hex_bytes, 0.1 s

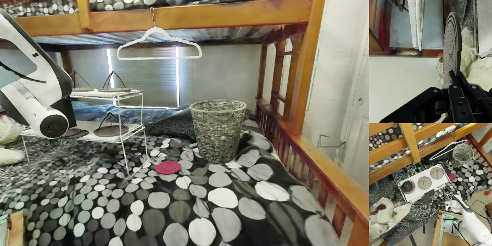R -608 180 750, -71 4 71, 4 100 -2, 5. Camera 587, -1 31 95, 100 2 0

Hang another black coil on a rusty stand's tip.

86771376D80281F7FDFFF
